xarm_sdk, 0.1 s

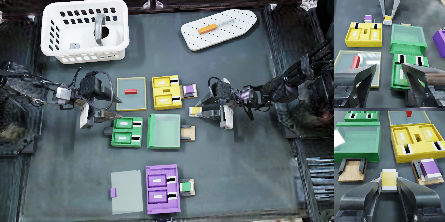R 14 -125 29, 7 82 -57, 100 -9 -1, 23. L 13 122 75, -4 -82 -57, -100 0 7, 42. Camera -279 -7 831, 34 -2 -94, -6 -100 0
right.set_servo_cartesian([13.8, -125.4, 29.1, -179.2, -55.4, 84.1])
right.set_gripper_position(313)
left.set_servo_cartesian([13.2, 122.0, 75.5, 172.8, -54.8, -84.3])
left.set_gripper_position(576)

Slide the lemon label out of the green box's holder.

right.set_servo_cartesian([13.8, -127.5, 27.9, -179.1, -54.9, 83.9])
right.set_gripper_position(0)
left.set_servo_cartesian([-24.9, 172.4, 67.1, 177.2, -55.8, -91.9])
left.set_gripper_position(571)
